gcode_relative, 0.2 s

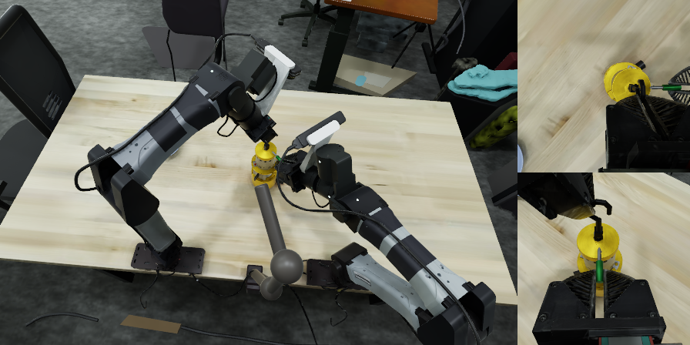R 248 -47 199, 64 60 -48, 68 -73 -1, 8. L 291 1 252, 30 -34 -89, -74 -67 0, 6. Camera -170 -8 846, 50 3 -87, 9 -100 2

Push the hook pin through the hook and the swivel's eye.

T1 G91 G1 X0.0 Y0.0 Z0.0 A0.0 B0.0 C0.0 S2.1
T2 G91 G1 X-2.3 Y2.4 Z9.8 A-1.2 B-1.6 C0.0 S0.0
